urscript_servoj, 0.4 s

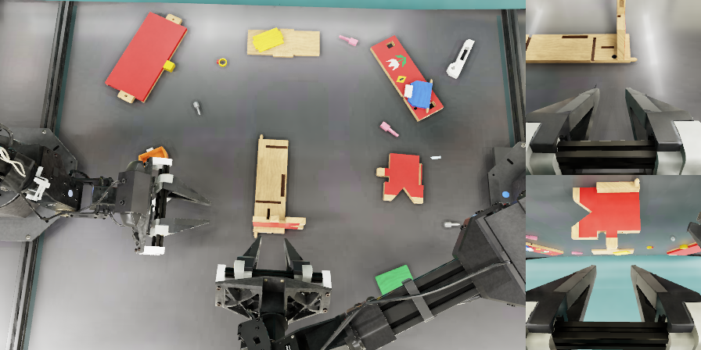R joints 29 42 -31 -40 102 -59, -111 11 122, 72 0 -69, 2 100 2, 33. L joints -17 7 72 -19 -55 4, -46 130 54, 0 -91 -42, -100 0 -1, 25. Camera -173 14 812, 25 2 -97, 3 -100 -1
servoj([0.5030, 0.7417, -0.5403, -0.6998, 1.7761, -1.0372]) # right
rq_move(115) # right
servoj([-0.2963, 0.1275, 1.2559, -0.3242, -0.9610, 0.0778]) # left
rq_move(151) # left

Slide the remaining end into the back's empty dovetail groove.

servoj([0.5128, 0.7410, -0.5660, -0.6946, 1.8002, -1.0399]) # right
rq_move(111) # right
servoj([-0.3114, 0.1049, 1.2752, -0.3326, -0.9705, 0.0705]) # left
rq_move(153) # left
